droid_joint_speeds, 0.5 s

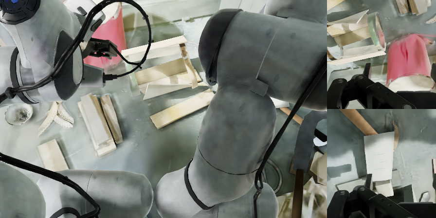R joints -4 14 -28 -126 13 142 -40, 483 -426 139, 6 -2 -100, 3 100 -2, 88. L joints 1 -64 8 -161 5 127 3, 350 181 403, 50 -1 -87, -1 100 -2, 88. Camera -124 -39 930, 51 4 -86, 4 -100 -2

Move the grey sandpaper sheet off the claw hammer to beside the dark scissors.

[-0.07, 0.19, 0.03, 0.18, 0.04, -0.06, -0.05, 0.00, 0.00, 0.00, 0.00, 0.00, 0.00, 0.00, 0.00, 0.00]
